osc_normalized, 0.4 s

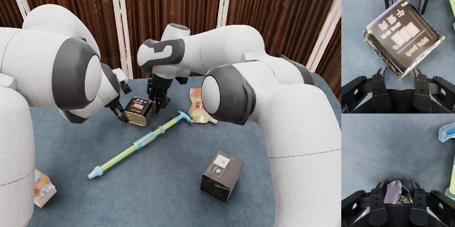R 672 43 27, -15 29 -95, -88 -47 0, 40. L 627 155 28, 16 -28 -95, -89 -46 -2, 41. Camera -96 -9 814, 68 -1 -73, -2 -100 0

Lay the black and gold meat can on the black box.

[0.029, 0.013, 0.211, 0.037, 0.018, 0.003, 0.06, 0.031, 0.018, 0.236, -0.035, -0.026, -0.016, 0.05]
